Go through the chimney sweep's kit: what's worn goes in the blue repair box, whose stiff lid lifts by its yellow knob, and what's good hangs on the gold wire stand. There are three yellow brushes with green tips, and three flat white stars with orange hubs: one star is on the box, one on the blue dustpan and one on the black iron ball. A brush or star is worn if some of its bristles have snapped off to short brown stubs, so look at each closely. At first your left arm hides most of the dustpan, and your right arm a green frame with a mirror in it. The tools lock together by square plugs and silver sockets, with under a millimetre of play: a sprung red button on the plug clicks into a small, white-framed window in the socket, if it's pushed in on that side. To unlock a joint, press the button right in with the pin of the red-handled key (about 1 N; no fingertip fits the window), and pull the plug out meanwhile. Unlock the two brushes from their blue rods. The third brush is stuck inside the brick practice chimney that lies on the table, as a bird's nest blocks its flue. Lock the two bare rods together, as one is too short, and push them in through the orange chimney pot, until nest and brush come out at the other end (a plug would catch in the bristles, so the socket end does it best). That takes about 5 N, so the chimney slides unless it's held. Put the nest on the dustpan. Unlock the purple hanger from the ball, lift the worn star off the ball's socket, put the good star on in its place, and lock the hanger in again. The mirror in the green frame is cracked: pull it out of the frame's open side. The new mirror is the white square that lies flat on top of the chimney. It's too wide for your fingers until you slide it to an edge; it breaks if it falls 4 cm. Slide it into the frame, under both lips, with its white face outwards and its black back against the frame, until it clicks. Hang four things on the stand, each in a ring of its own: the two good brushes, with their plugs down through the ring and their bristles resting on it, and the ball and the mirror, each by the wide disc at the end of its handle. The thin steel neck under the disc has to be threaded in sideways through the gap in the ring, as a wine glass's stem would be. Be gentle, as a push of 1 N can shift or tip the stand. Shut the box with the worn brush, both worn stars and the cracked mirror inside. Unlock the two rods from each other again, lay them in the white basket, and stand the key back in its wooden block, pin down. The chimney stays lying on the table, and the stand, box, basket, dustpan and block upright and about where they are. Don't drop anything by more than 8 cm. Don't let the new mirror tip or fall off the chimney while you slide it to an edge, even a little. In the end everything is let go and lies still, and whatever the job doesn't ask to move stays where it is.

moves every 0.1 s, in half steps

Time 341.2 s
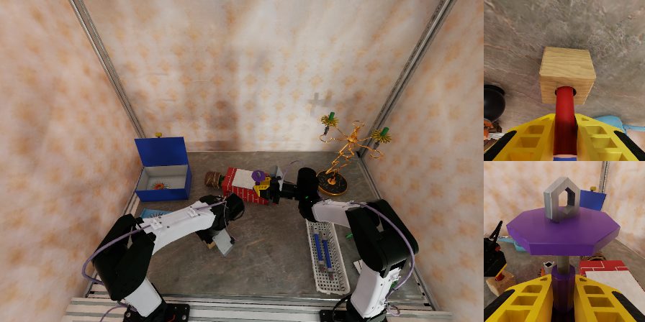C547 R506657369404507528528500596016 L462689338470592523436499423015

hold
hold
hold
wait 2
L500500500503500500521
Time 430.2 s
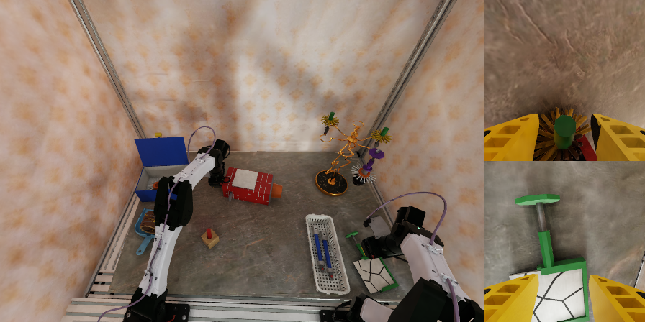C547 R610688322510595529598485514045 L465698408495594533502467594037

L502496501503502500461
L500496500503500500480
L496496502501500498492
L496496502501500498492
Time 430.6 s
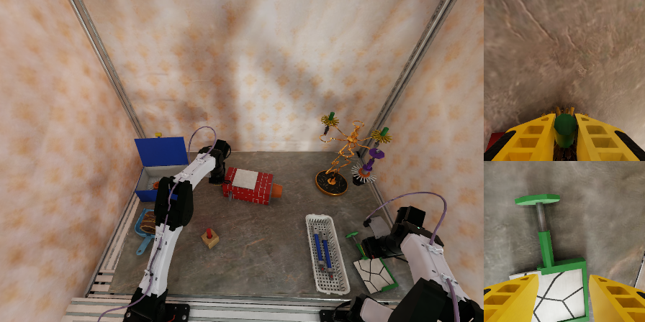C547 R610688322510595529598485514045 L466698407495594532502468595016

L496496502501500498492
L496496502
L497496500
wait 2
L502498504
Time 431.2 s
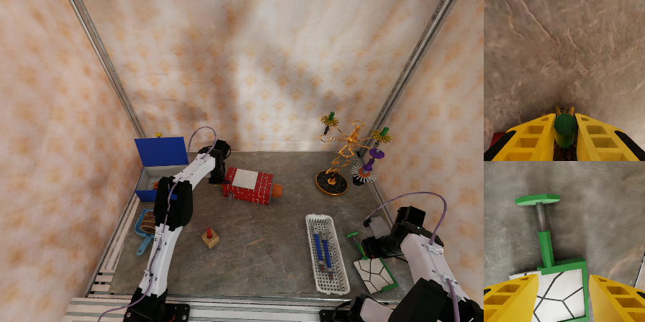C547 R610688322510595529598485513045 L465698407495594532502468595016

L502498504
L503498502
hold
hold
L478478506
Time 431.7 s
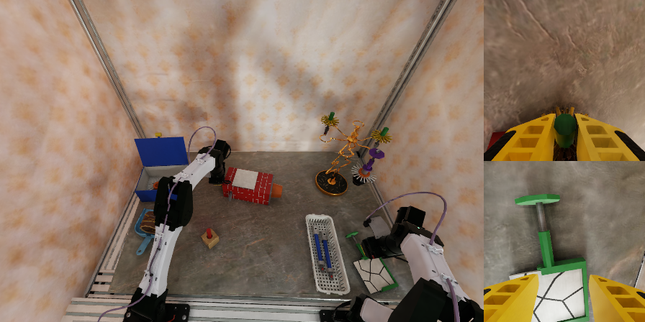C547 R610688322510595529598485513045 L466698407496594533502467594016

L453458513
L427452519
L408448524
L412454525
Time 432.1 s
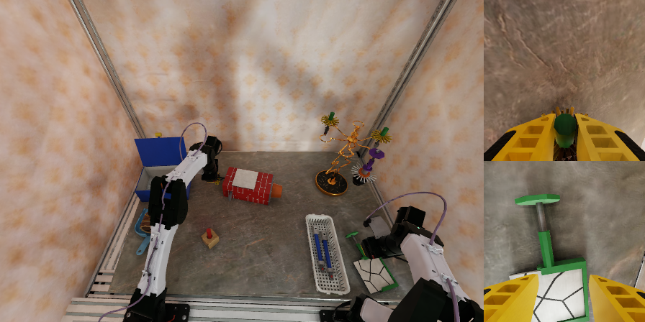C547 R610688322510595529598485513045 L456694410497595532501468595016

L418438507
L430424481
L454414471499522509490
L468420469495538514490
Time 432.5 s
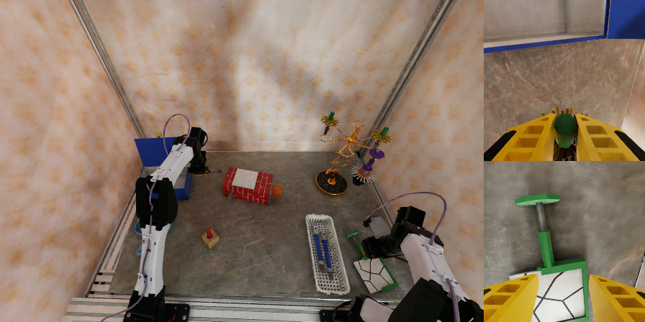C547 R610688322510595529598485513045 L445681411496593538504463593016

L480440473490550520490
L483450480488554523490
L479448482487556525490
L476450482487558525490
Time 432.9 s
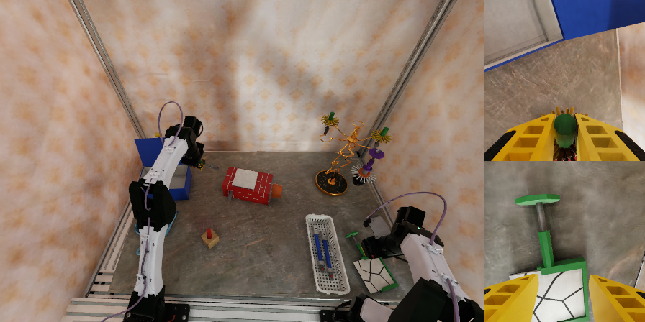C547 R610688322510595529598485513045 L444664410497591542529460587016

L474472481486556527490
L475506477484554528490
L477534478483552530490
L477534483492552529490
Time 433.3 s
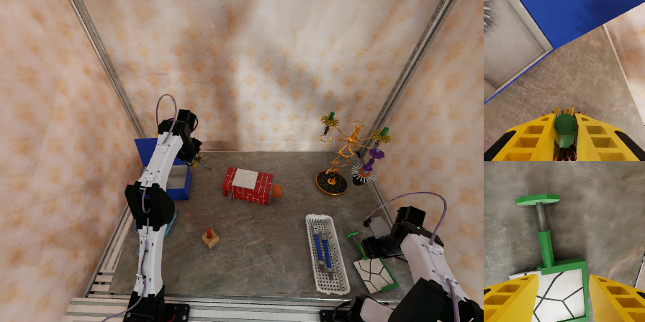C547 R610688322510595529598485513045 L441661407496592540554469578016

L478508493500554527490
L480482507510554524490
L481478519511556525490
L481498513506556526490
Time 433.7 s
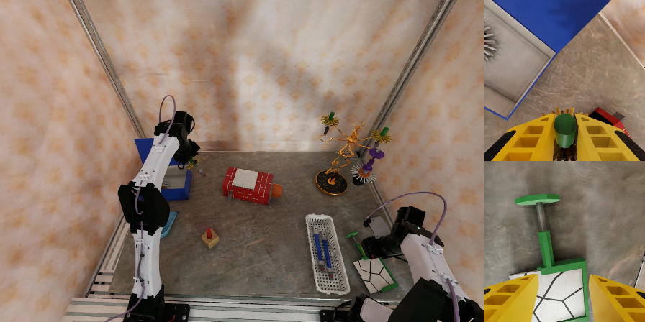C547 R610688322510595529598485513045 L438659405496591542575475561016

L481514509499556529490
L480516507499556529490
L479510509497556528490
L480506507496556526490
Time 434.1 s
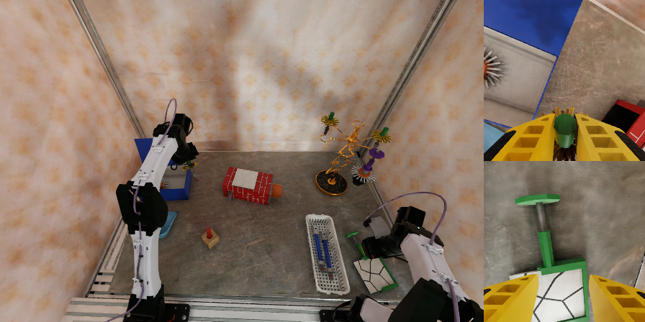C547 R610688322510595529598485513045 L436662405495591541591487539016

L480506507491556526490
L481508506485554524490
L482516501480554525490
L481548496471554526490
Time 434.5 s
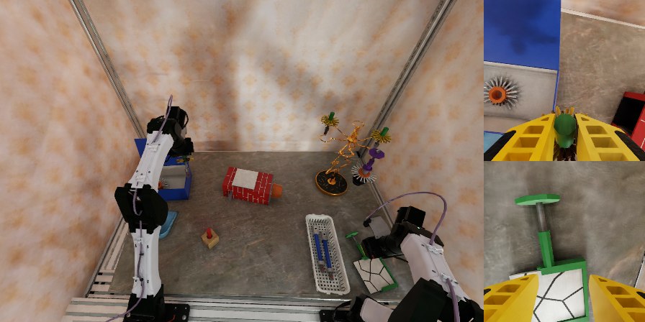C547 R610688322510595529598485513045 L434654407495589545599497516016

L481576486466556527490
L479580485467556528490
L479568487474558526490
L479564492477558525490
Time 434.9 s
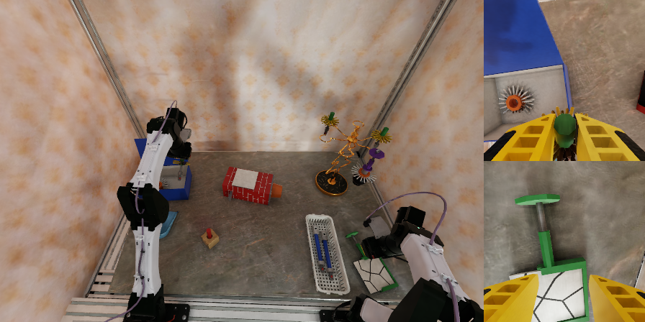C547 R610688322510595529598485513045 L431658405494592538599511489016

L479560495480558525490
L480546500485558524490
L482542501488558523490
L480534503491558523490
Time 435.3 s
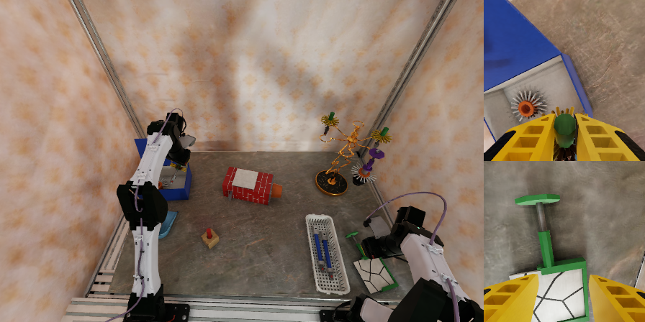C547 R610688322510595529598485513045 L429664404493594532591519463016

L479524505493558522490
L479510505499560522490
L479502505499560522490
L481500506499560522490
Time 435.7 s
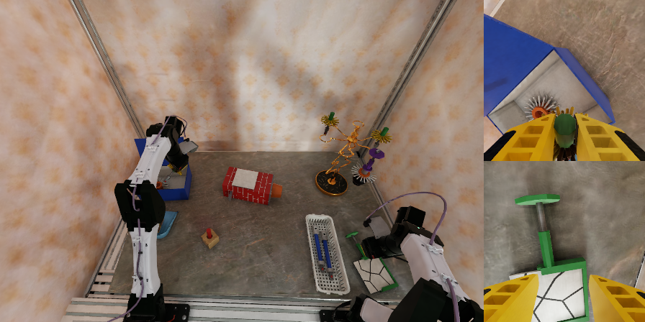C547 R610688322510595529598485513045 L426666403492595531575526439016

L481502509499560522490
L482510504497558520490
L482512501496558522490
L480508503497558520490
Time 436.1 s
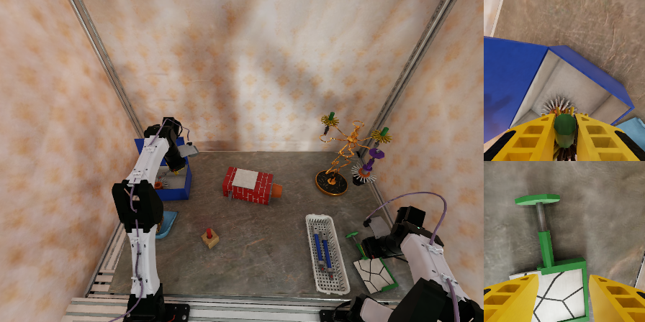C547 R610688322510595529598485513045 L424667403491595531553531421016

L479506505499560522490
L479506505497560520490
L480508503496560522490
L482508504496558522490
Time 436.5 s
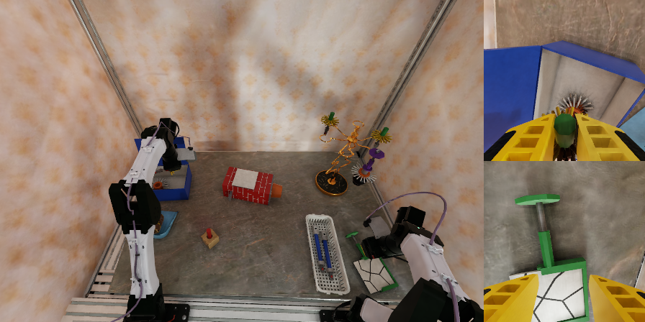C547 R610688322510595529598485513045 L421668403491594532526533409016

L483512503496558522490
L482510501496558522490
L483526503493550520490
L484540505493540517490
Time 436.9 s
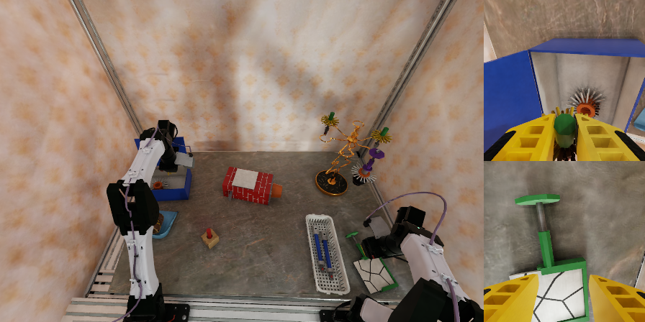C547 R610688322510595529598485513045 L419670403490594532499532405016

L489538505493528512490
L492544504493516510490
L491542506494508508490
L491544506494504508490
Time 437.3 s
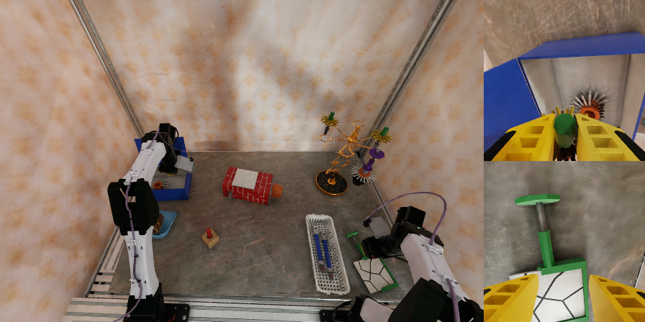C547 R610688322510595529598485513045 L419673403490595531490530405016

L492546504492502507490
L492546504492502507490
L492548504492500507490
L490552503491500509490
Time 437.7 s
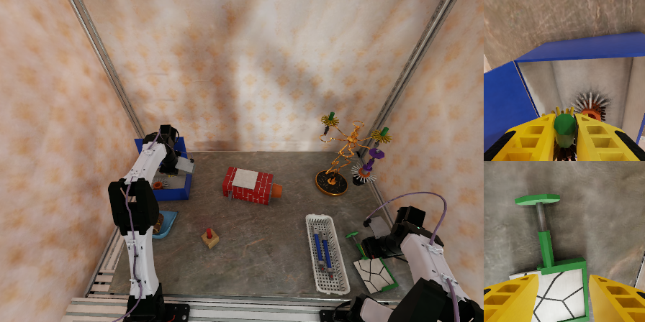C547 R610688322510595529598485513045 L419675404490594531489530405016

L492554501489500509490
L489554502489500509490
L489552502490498507490
L490552500490500507490
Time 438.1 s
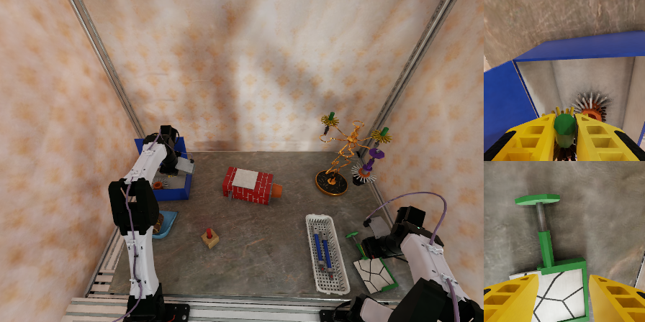C547 R610688322510595529598485513045 L419676404489594531489530405016

L490552500488500506490
L491550499488500506490
L490548500490500507490
L490548500488500506490
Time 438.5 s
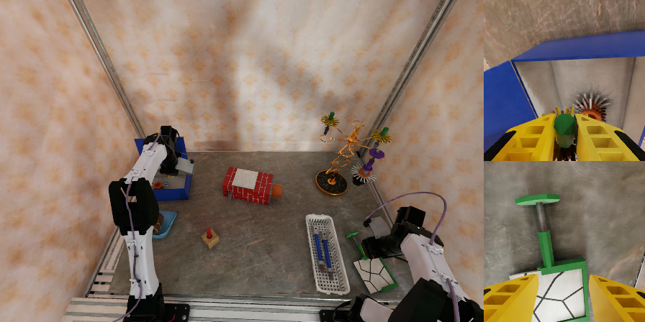C547 R610688322510595529598485513045 L419677404488594531489530405016

L491546499488500506490
L494540498489500505490
L496518499
hold
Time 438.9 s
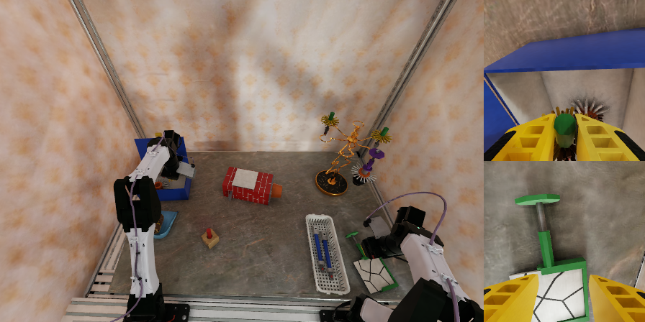C547 R610688322510595529598485513045 L418684404486596526489524404016

L500490500
L502490501
L502490501
L502490501
L503492500
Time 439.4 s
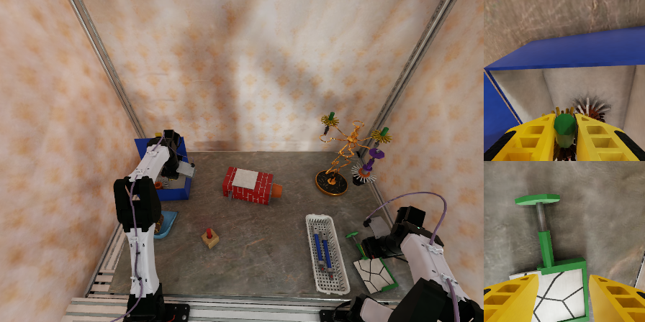C547 R610688322510595529598485513045 L417683404486595527489525404016

L501494498
L501496498
L501496498
L503496500
L501496498
L503496500
L501496498
L501496498
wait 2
L503516500499500502490
L503530500496498502490
L503542500
L500542497495498504490
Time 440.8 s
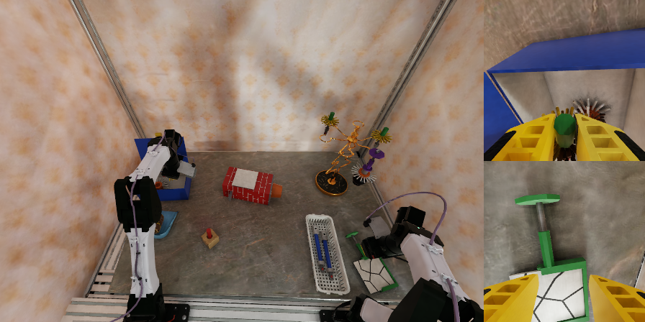C547 R610688322510595529598485513045 L418683404486595526488525404016

L498552496493498502490
L497554500495498504490
L497558500493496502490
L499560502493496502490
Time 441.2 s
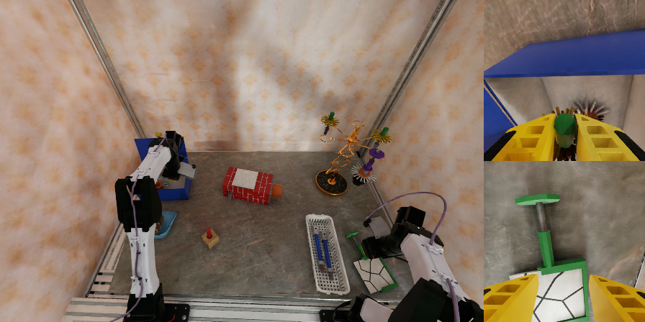C547 R610688322510595529598485513045 L418685404485595525488524404016

L499562502493496502490
L497562500493496502490
L497562500495496504490
L498556499493496502490
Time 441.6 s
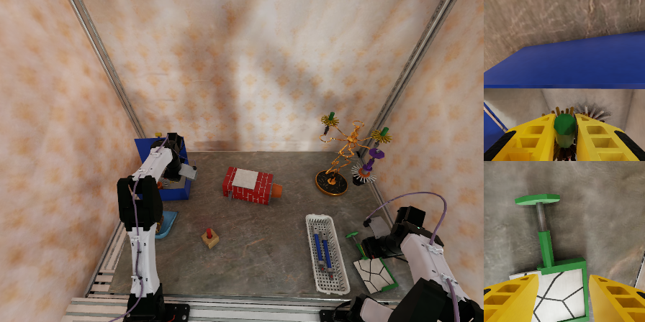C547 R610688322510595529598485513045 L418688404484596524487523403016

L498552499493496502490
L498546499496496502490
L497542500
L497538500
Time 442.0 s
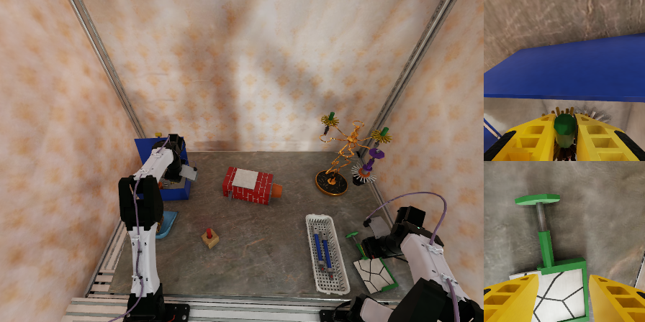C547 R610688322510595529598485513045 L418689404483596524487522403016

L496536499
L497534498
L498528499
L498516499
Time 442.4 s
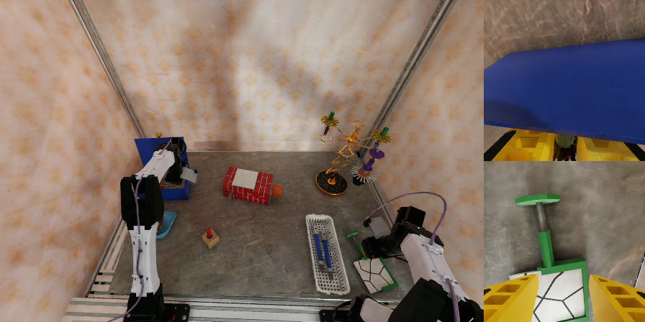C547 R610688322510595529598485513045 L418694404483596522489520403016

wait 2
L500496500
L501496498
L501496498
L501496498
L501496498
L501496498
L501496498
L501496498
L500496497
L498496499
L498496499
L498496499
L498496499
L500496500
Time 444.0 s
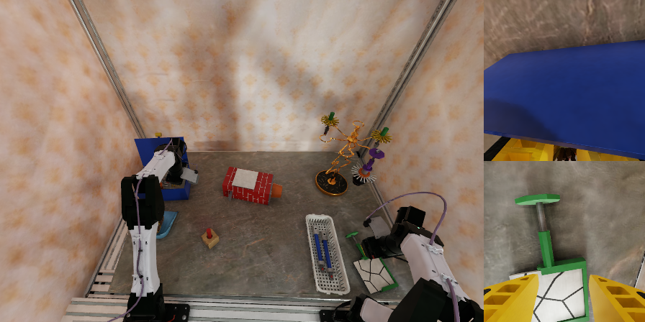C547 R610688322510595529598485513045 L418694404482596522489521403016

L500496500500500500514
L499496502500500500513
L499496502500500500510
L500496500
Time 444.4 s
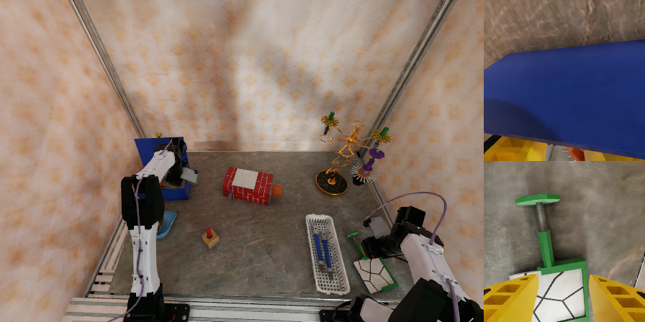C547 R610688322510595529598485513045 L418694404482596522489521403028

L500496500
L502496501
R490518507493492502500 L501466496
R479536515486484505500 L501436491
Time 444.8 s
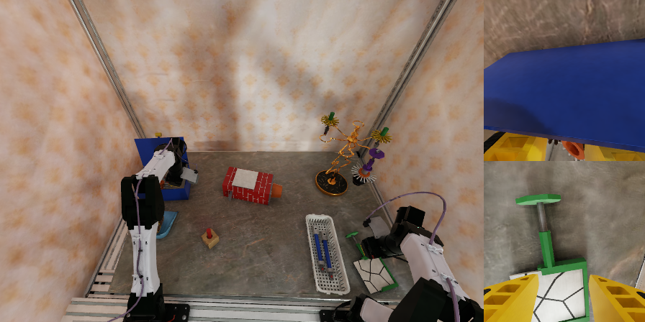C547 R609689322509596527598487515045 L418693404482596522489520403028

R474546518484480505500 L501420488
R481544519485482507500 L500412483
R496534519490488503500 L501412478
R503528520494492501500 L502414477
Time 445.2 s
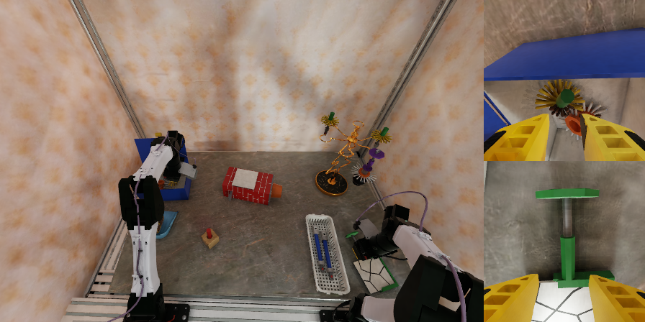C547 R605696322501599516597495523045 L418684404482596522489520403028

R505520524498492499500 L501420478
R507514525500492497500 L501432478
R508514523498494499500 L501450481
R508514523498494499500 L501462486
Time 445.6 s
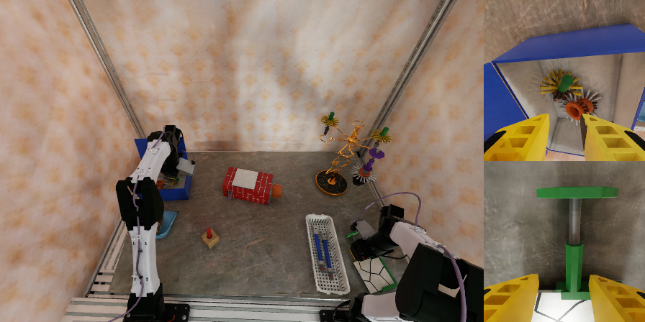C547 R604700322498599512597499525045 L418678402482596521489519403028

R511514523498494499500 L501470488
R511514523 L502470494
R511514523498496499500 L501470496
R511514523 L501470498
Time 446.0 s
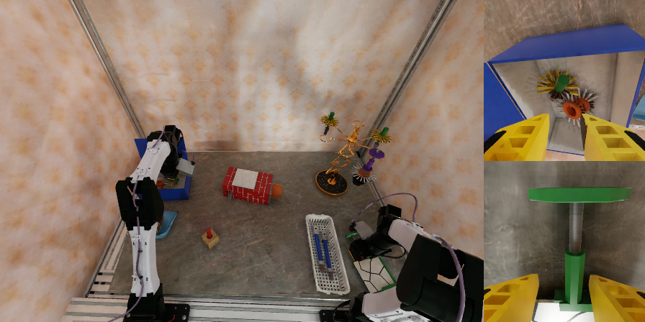C547 R604703322496600509597501525045 L418677401482596520489518402028

R509510521501496498500 L501472498
R507504520 L501478498
R509500519502496497500 L501490498
R509500519
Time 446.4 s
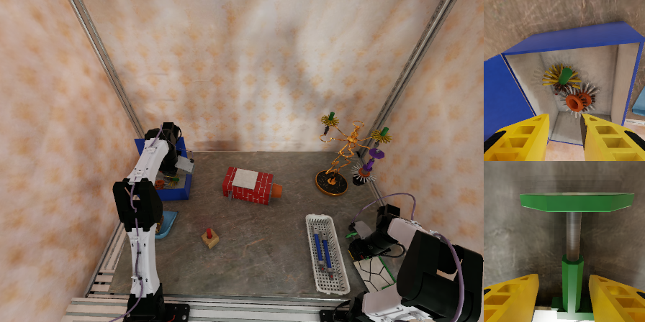C547 R604704323496600508597502525045 L418673401482596523489521403028

R509500519 L500508500
R508498516 L500508500
R507498515 L502508501
R506498509 L502508501
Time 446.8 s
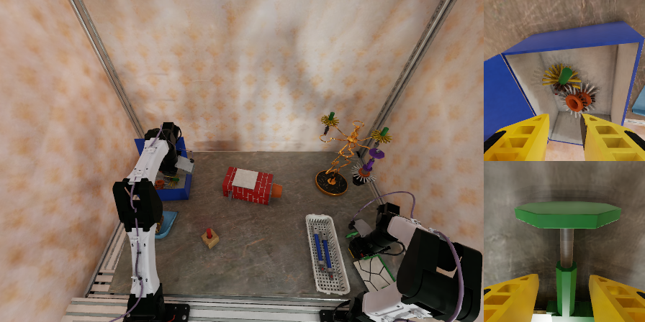C547 R605704325497600509596501526045 L418673401482596523489521403028

R504500505 L500508500
L502508501
L502508501
L502508501
L502508501
L502508501
L502508501
L502508501
L500506500
L502506501
L502506501
L500506500
L500506500
L500506500
L500506500
L500506500
L500506500
L500506500
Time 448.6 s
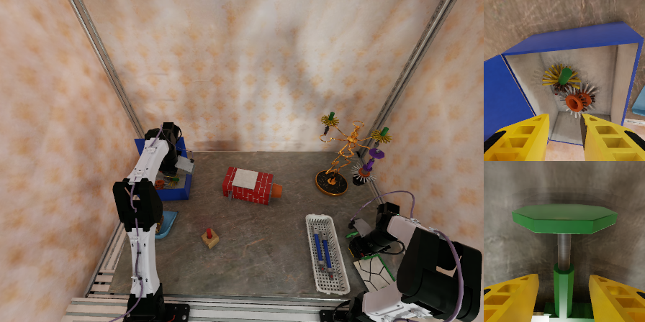C547 R605704325497600509596500527045 L418673401482596523489521403028

R500500500500500500461 L500506500
R500500500500500500461 L500506500
R500500500500500500481 L500506500
R500500500500500500493 L500506500
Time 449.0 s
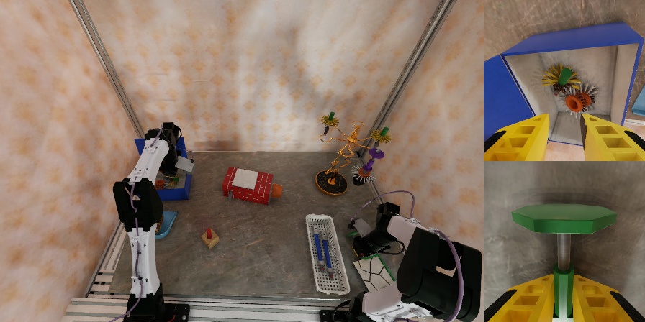C547 R605704325497600509596500527013 L418673401482596523489521403028

R500500500500500500493
R500500500500500500493
hold
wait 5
R500476500 L525498483507502498500
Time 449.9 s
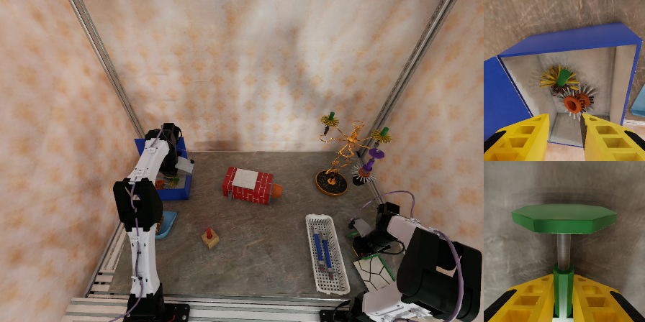C547 R606704325497600509596500527013 L418675400482596521489520403028

R500452500 L549498467516504495500
R498430499 L569482456528506493500
R493416490 L579436473546506491500
R484410481 L580414489555504488500
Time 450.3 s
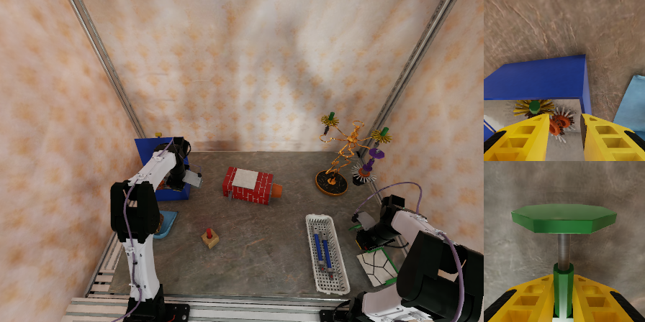C547 R608695329499599513596497527013 L428682388484596522486520403028

R479412475494500505490 L579430486552502486500
R450434483489500505490 L577444487549502487500
R424454492488502506490 L576446484548502485500
R404468502486502505490 L577442487549502487500
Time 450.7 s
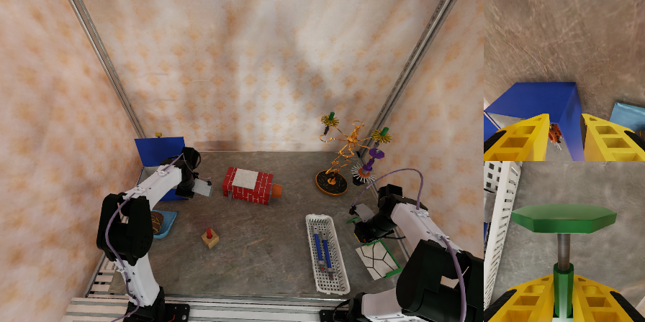C547 R601686332498599512595498531013 L440681380489593535483533407028

R434476492489508505490 L552436503544500487500
R444476496490514500490 L550436502544498487500
R442478502490516500490 L551440498544498487500
R426478510488512499490 L559444481543498489500
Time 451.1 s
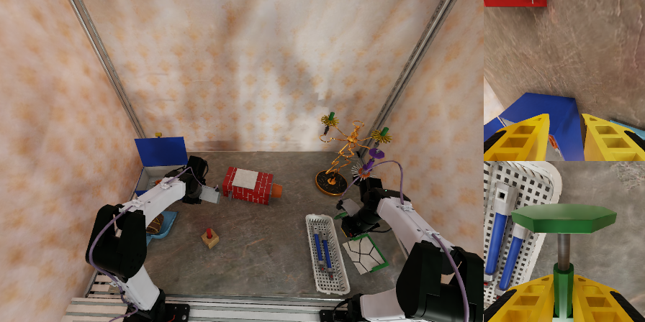C547 R590683336497599511595499532013 L449681375494589545482543412028

R439484505490512500490 L552440493540498489500
R444488502487514501490 L551436498543496489500
R443488500486514499490 L551438495544496487500
R431484509487512498490 L556442481544496487500
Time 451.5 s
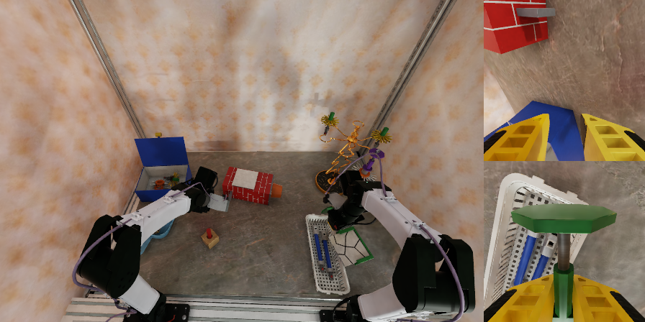C547 R579682341497600509595500531014 L459681368498585553481552417028

R443488503487510498490 L548438493541496488500
R447488501487512498490 L548436495542494486500
R446488500485514497490 L551436495543494485500
R435486507486512495490 L560440482545494483500
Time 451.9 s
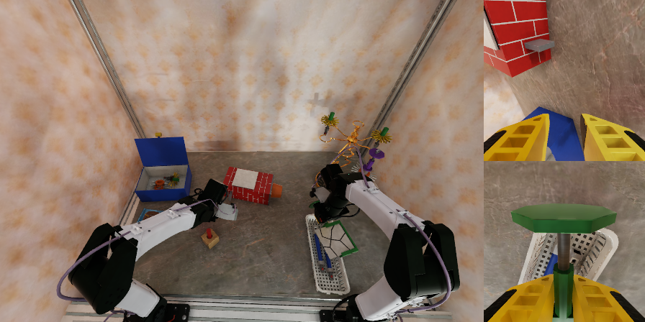C547 R567680346497600508595501531014 L468681362501579561479560423028

R447488498488510496490 L550438492540496482500
R451488499486512495490 L548436495541494481500
R451486499485512494490 L550434492544492480500
R440484508485512494490 L560436482547494480500
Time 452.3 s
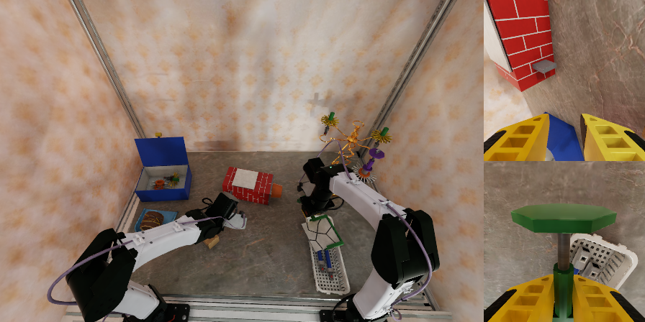C547 R556678351497600507595501530014 L477681356505572569478568430028

R450488498486510495490 L553434489540494479500
R453490493485510497490 L549432494541492478500
R452488495484510495490 L551430491542490476500
R440486504485510494490 L560436479542492476500
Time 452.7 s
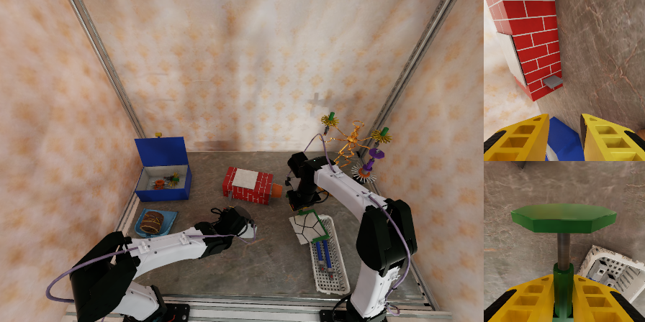C547 R546677357497600506596502529014 L486680350509564577478576439028

R451490496485508494490 L551442485536492477500
R478494479485508494490 L548446488536490477500
R509496467483508493490 L553454484535490479500
R519496467485508494490 L564460473537492480500
